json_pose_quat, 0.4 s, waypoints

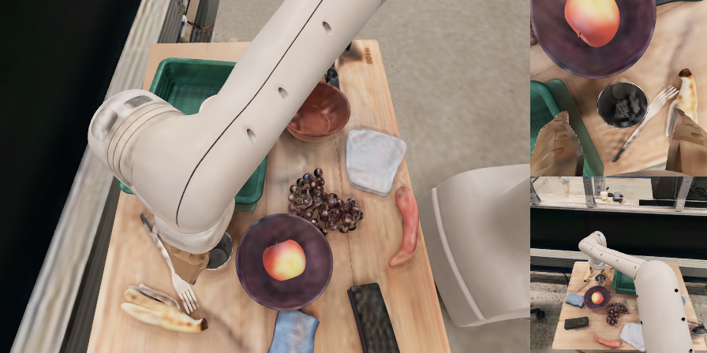R 701 51 107, 0 0 -100, 49 87 0, 107. Camera 628 215 623, -4 -46 -89, -100 9 0
{"arm": {"position": [0.701, 0.051, 0.107], "rotation": [0.001, 0.251, 0.968, 0.001], "gripper": 0.107}}

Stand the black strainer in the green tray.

{"arm": {"position": [0.701, 0.057, 0.097], "rotation": [0.002, 0.251, 0.968, -0.001], "gripper": 0.099}}
